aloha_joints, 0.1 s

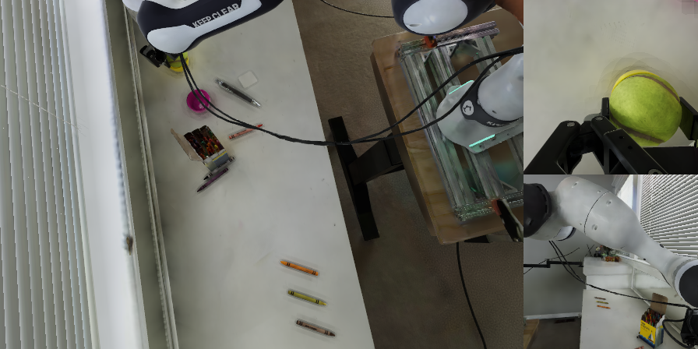R joints -26 52 0 -69 0 123 24, 683 -330 49, 0 0 -100, 76 65 0, 62. Camera 578 153 800, -4 -17 -98, -97 25 0
[-0.450, 0.908, -0.002, -1.211, -0.003, 2.140, 0.427, 0.71]

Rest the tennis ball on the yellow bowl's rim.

[-0.450, 0.905, -0.002, -1.219, -0.003, 2.145, 0.427, 0.91]
